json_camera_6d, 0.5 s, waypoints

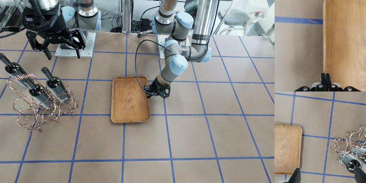R -241 -113 505, -7 58 81, -98 10 -16, 88. L 68 27 893, -37 48 80, -93 -15 -33, 3. Camera 825, 6 -50 -86
{"right": {"position": [-0.241, -0.113, 0.505], "rotation": [0.169, 0.812, -0.559, -0.983, 0.097, -0.156], "gripper": 0.088}, "left": {"position": [0.068, 0.027, 0.893], "rotation": [0.039, 0.864, -0.501, -0.930, -0.152, -0.334], "gripper": 0.003}}

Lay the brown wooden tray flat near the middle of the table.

{"right": {"position": [-0.241, -0.113, 0.505], "rotation": [0.169, 0.812, -0.559, -0.983, 0.097, -0.156], "gripper": 0.088}, "left": {"position": [0.065, 0.023, 0.896], "rotation": [0.024, 0.868, -0.496, -0.931, -0.161, -0.327], "gripper": 0.000}}
